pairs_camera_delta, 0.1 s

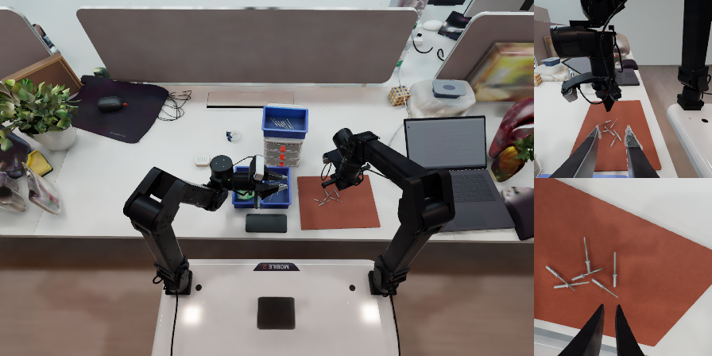R 251 32 980, 0 50 87, 92 -35 20, 13. L 48 14 869, 100 1 1, -1 86 -51, 22. Camera 937, 0 -49 -87

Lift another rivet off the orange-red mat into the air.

R: position x=+2 y=+7 z=+10 rotation rx=-0.4 ry=+0.1 rz=-0.1 grip=+1 | L: position x=+0 y=+0 z=+0 grip=+1
